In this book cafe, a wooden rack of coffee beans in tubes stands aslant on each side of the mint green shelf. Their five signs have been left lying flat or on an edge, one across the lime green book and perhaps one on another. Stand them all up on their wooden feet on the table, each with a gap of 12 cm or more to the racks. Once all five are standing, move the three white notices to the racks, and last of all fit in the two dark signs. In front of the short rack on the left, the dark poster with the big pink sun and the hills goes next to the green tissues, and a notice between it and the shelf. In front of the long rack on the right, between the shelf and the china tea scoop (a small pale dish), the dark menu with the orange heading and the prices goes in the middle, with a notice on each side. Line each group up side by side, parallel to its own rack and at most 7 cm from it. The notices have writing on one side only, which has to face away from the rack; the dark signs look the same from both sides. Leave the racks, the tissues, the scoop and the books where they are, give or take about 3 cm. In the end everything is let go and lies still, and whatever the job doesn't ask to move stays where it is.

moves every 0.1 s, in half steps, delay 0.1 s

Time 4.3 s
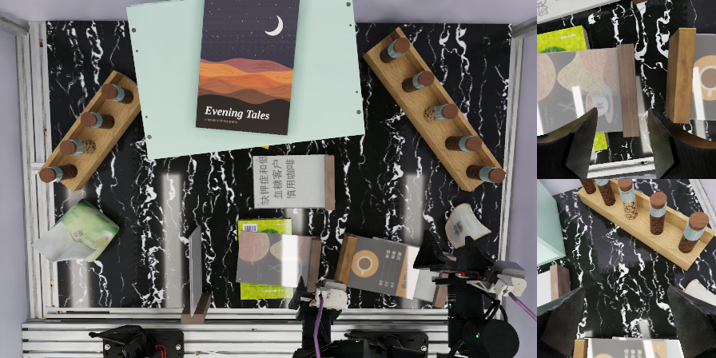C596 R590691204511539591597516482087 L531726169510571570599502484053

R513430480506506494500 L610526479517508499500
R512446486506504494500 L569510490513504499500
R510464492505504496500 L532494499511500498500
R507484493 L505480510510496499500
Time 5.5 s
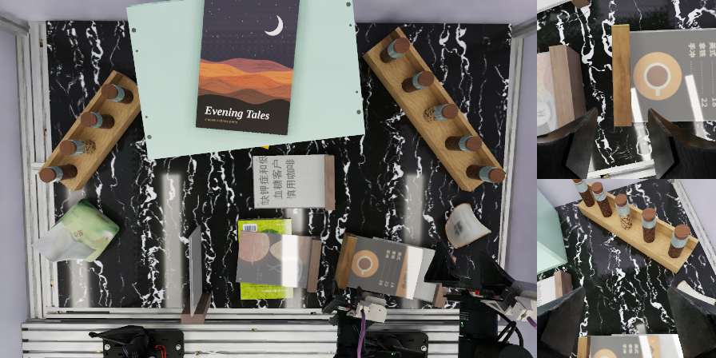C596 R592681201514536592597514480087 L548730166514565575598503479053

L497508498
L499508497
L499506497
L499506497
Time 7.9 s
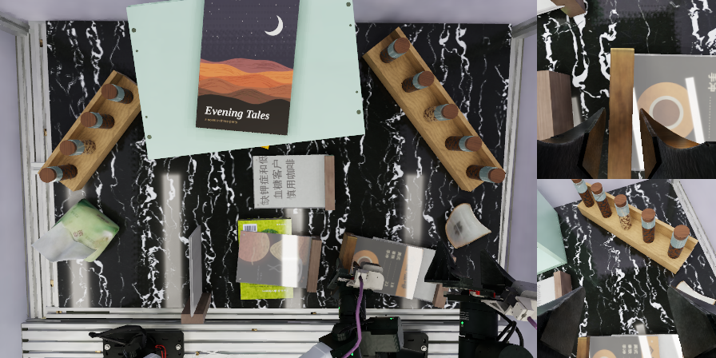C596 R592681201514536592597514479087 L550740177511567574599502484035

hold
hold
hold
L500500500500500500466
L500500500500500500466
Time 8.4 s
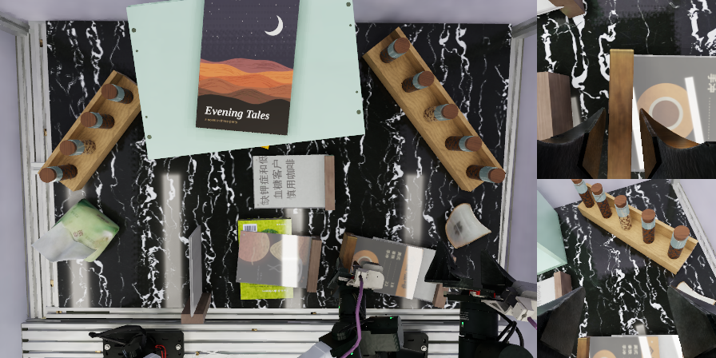C596 R592681201514536592597514479087 L550740177511567574599502483029

L499500502500500500478
L500500500500500500478
R484510495495492504500 L510498499499502494478
R469518492490484508500 L520498499497502491490
R459518485486474515500 L523468498495500475490
R452518478481466521500 L522438500495498463490
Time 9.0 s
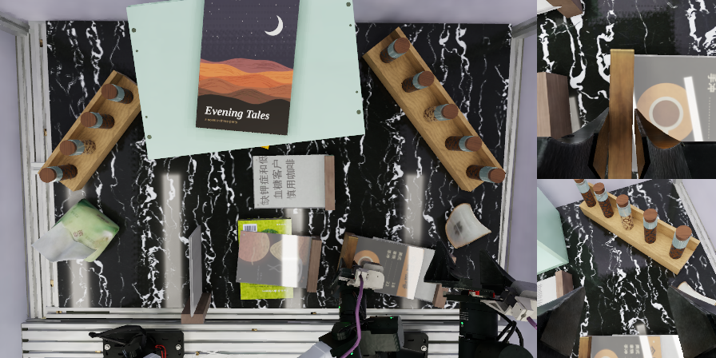C596 R591682201512537592597515482087 L551740177512567573599500483023

R449512472479460529500 L507402504497492450490
R446506465475456534500 L492366509497484438490
R438504459473450537500 L481350514502472432490
R431504452473444542500 L481338521509462427490
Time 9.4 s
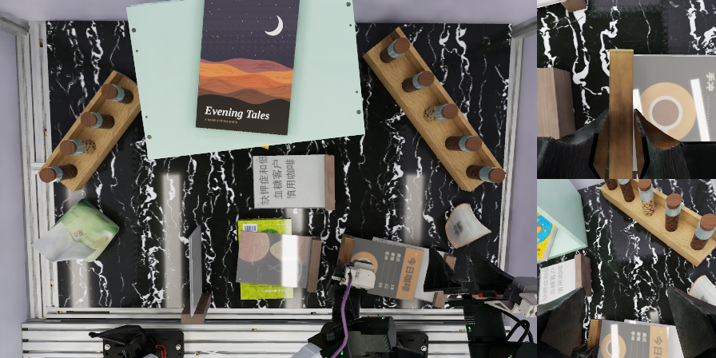C596 R588681199495543590596525493087 L548738176517569571598491485023

R429504448472442546500 L477354523515454426490
R427500443472442551500 L463380524516450432490
R427496443473442552471 L449406526518446440490
R426492442474442555471 L441414528518444443490
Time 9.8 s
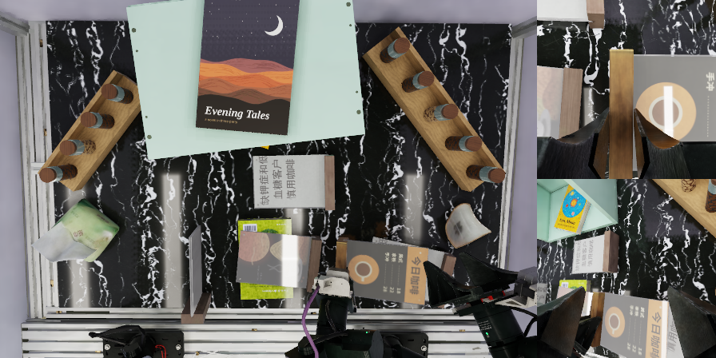C596 R584680196472549583591540507087 L544725177521564574595470498023

R424490441475442556479 L440412530522442440490
R425486443476444558500 L439406532523442439490
R433490456478452555500 L441408528525448444490
R443490470480460552500 L443412525523456450490
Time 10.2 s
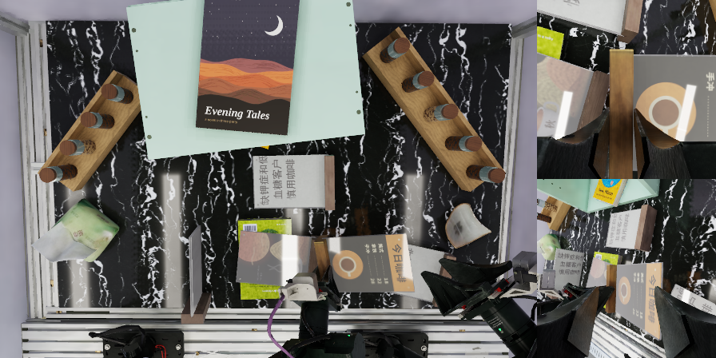C596 R577680193442548565575562522058 L533723178512558581587455519023

R455488473486474539500 L460424521521466461490
R464482474491482528500 L475434520518476469490
R470476473497490519500 L488440518518482473490
R474474478498492518500 L490444515515486477490
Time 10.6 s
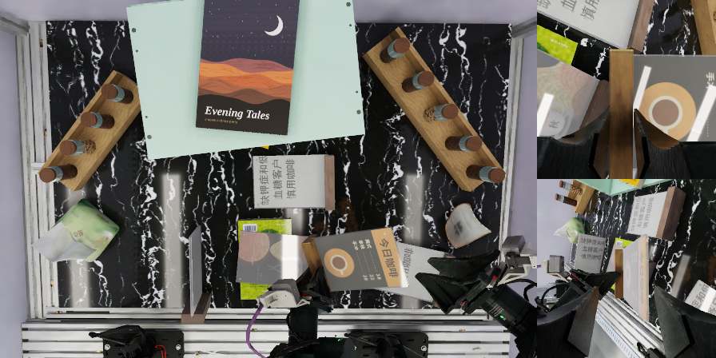C596 R575682192430544556565572524058 L529719179509554584580446526023

R477478480498494518500 L490446515516486479490
R477480480496494517500 L490442515516488479490
R480482482497496515500 L493444514515488481490
R485488486496496509500 L495456511512492486490
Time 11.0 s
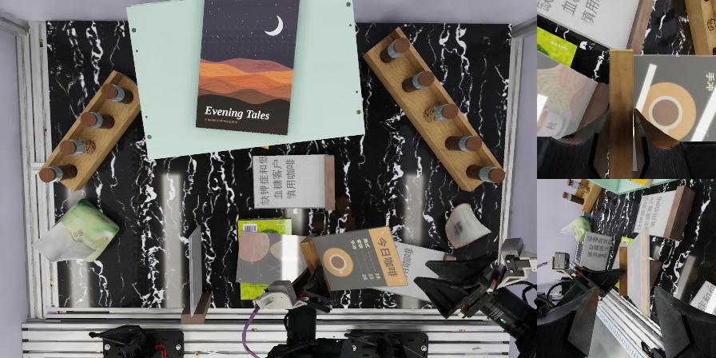C596 R573680191427541554561575526058 L528717180509552585577442527023

R491494492498498506500 L499476509507494493490
R496496495 L501500503
L501514498
L501514498
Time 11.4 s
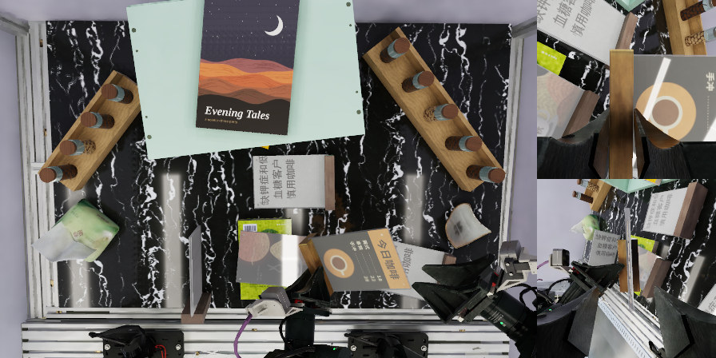C596 R571678189425539553558577526058 L527710182509546588571435527023

L502514497497502505490
L502514497497502505490
L501514498
L501514498
L501514498
L502512497
L501510498
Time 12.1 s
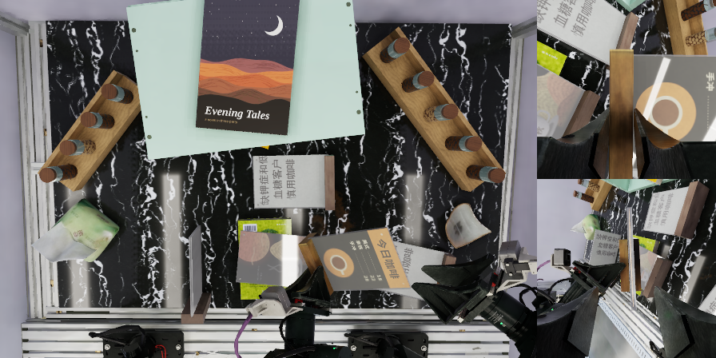C596 R571678189424539553558577526058 L527711182508546588572436527023

L501504498
hold
L504498498
L504498498
L504498498
L503496499
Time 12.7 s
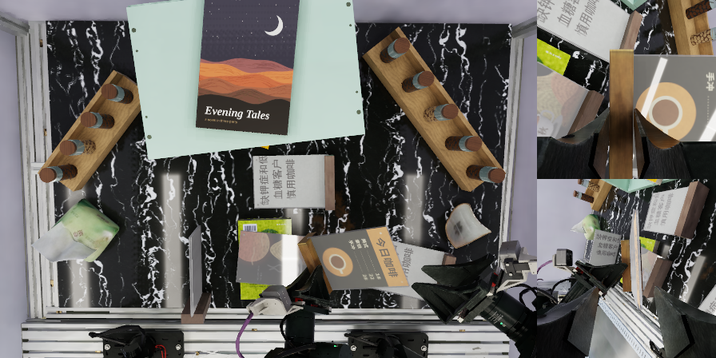C596 R571678189424539553558577526058 L527712182507547588573437528023

L503496499
L503496499
L502496501
L502496501
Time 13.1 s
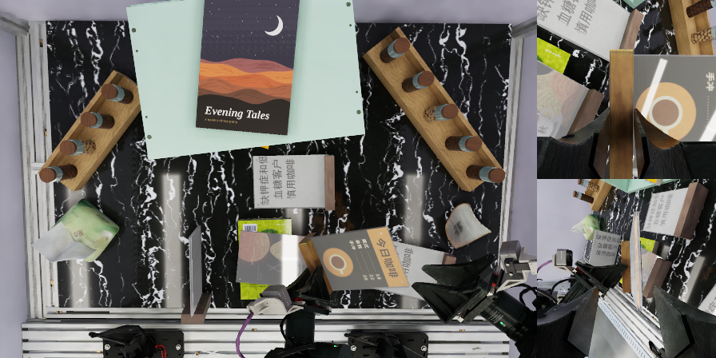C596 R571678189424539553558577526058 L527713181508548587573437528023

R489516524504504498500 L502496501
R477532550510508495500 L502494501
R456548545508506498500 L502494501
R442550534503504499500 L502496501
R446540520499502502500
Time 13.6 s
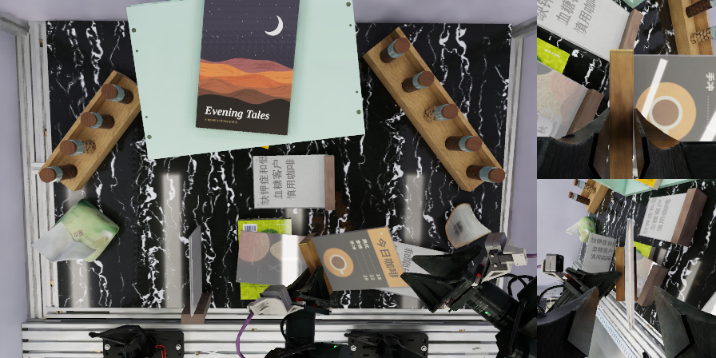C596 R566684192424538553559576529058 L527712181508548588573437527023

R450536508496500502500
R470524506497502501477
R485516505497504501477
R496508507498506499484
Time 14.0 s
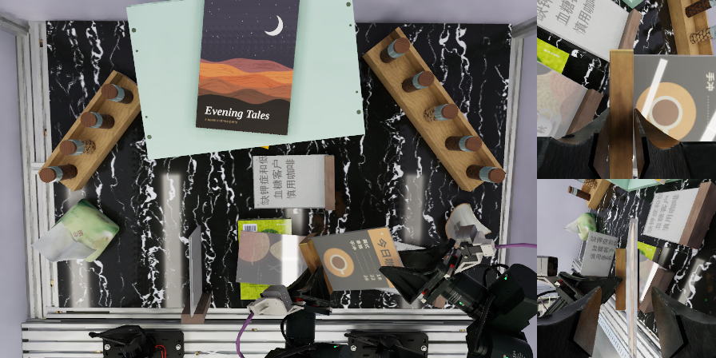C596 R559689193423538552557576530044 L527712181508548588573437527023

R498508503
R497510501
R497510498
R497510498
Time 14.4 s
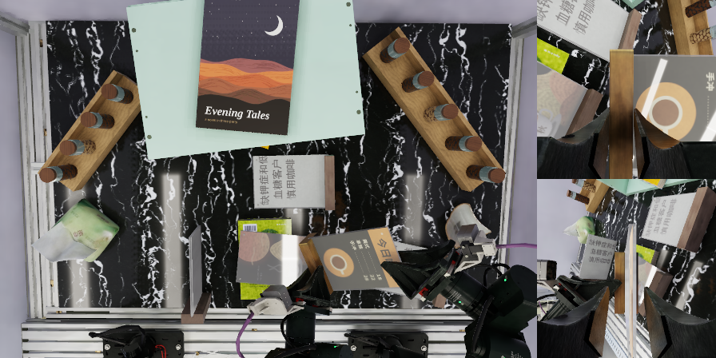C596 R559689194424538553558576530036 L527712181508548588573437527023

R498506499
hold
hold
hold
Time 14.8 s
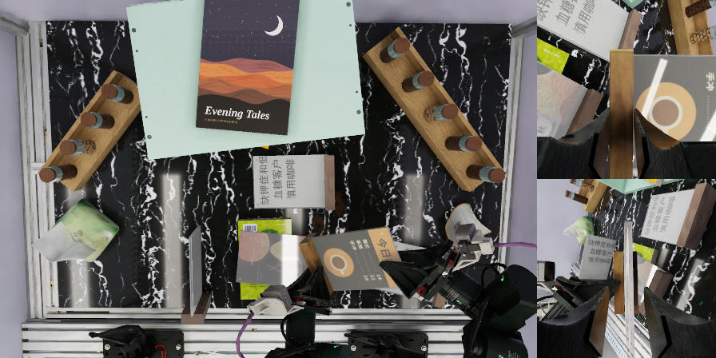C596 R559690194424538553558576528036 L527712181508548588573437527023

R498500499500498500464
R498500499500498500464
R498500499500498500476
R498498499502498501493
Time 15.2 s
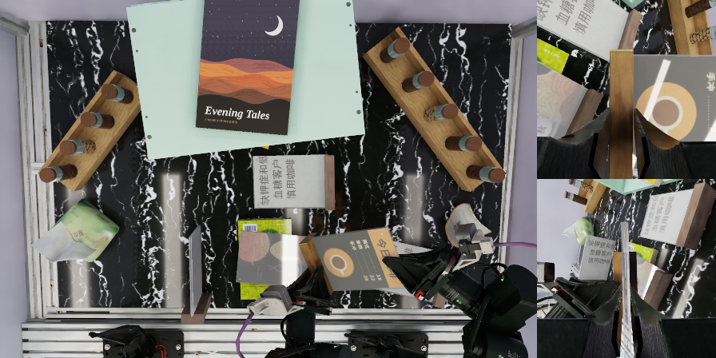C596 R559690194425539553559576527007 L527712181508548588573437527023

R498500499502498501493
R498500499502498501493
L500500500500500500530
L500500500500500500530
R501506496502496497493 L488504500501496503528
R502506494502496494493 L471516497499492509500
